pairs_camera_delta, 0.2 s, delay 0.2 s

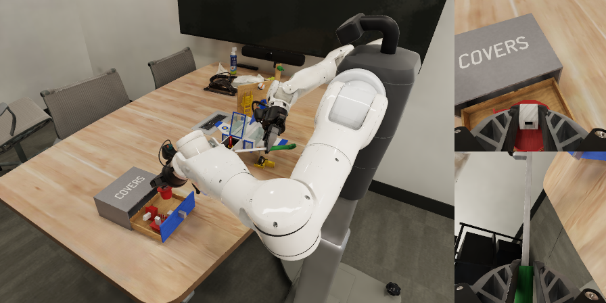R 140 -9 978, -28 81 -51, -26 44 86, 14. L -196 104 929, -48 37 80, 74 -32 59, 16. Camera 744, 0 -83 -56

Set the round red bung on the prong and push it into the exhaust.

R: grip=-14 | L: position x=+14 y=-35 z=-25 rotation rx=-8.9 ry=+10.6 rz=+1.2 grip=-16
